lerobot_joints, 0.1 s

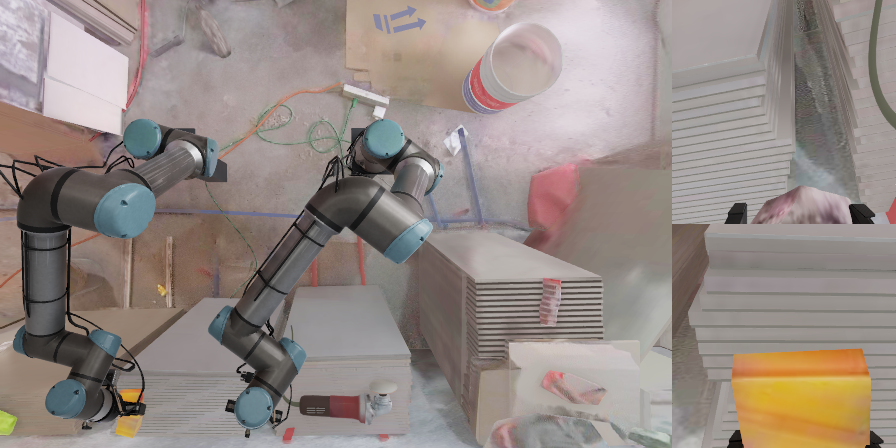R joints 75 -65 85 -139 -81 -12, 781 -381 33, 50 4 -86, 0 100 4, 62. L joints 52 -59 64 -122 -81 -21, 755 -14 106, 45 -15 -88, 25 97 -4, 59. Camera 245 186 1183, 0 2 -100, 1 100 2
{"right_j1.pos": 74.7, "right_j2.pos": -64.9, "right_j3.pos": 85.4, "right_j4.pos": -139.3, "right_j5.pos": -80.5, "right_j6.pos": -12.2, "right_grip.pos": 71, "left_j1.pos": 52.3, "left_j2.pos": -58.6, "left_j3.pos": 63.8, "left_j4.pos": -122.1, "left_j5.pos": -81.2, "left_j6.pos": -21.3, "left_grip.pos": 67}

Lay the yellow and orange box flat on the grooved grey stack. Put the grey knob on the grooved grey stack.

{"right_j1.pos": 74.7, "right_j2.pos": -64.9, "right_j3.pos": 85.4, "right_j4.pos": -139.3, "right_j5.pos": -80.5, "right_j6.pos": -12.2, "right_grip.pos": 71, "left_j1.pos": 46.8, "left_j2.pos": -49.3, "left_j3.pos": 56.1, "left_j4.pos": -125.0, "left_j5.pos": -83.4, "left_j6.pos": -17.0, "left_grip.pos": 21}
